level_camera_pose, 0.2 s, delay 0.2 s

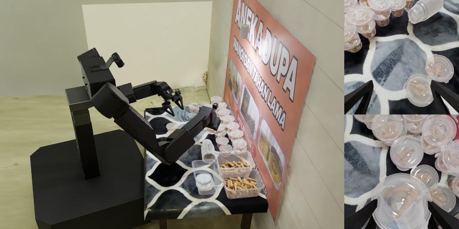R 216 1122 1513, 22 88 42, 88 1 -48, 63. L 33 1136 1695, 56 70 -45, -63 -1 -78, 87. Camera 1264, 0 56 83, 100 0 0
R554781628522588542588501452063 L508784674556570455437499422087

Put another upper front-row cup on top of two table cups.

R523781626523586545588500453060 L533777689567567468457500410088
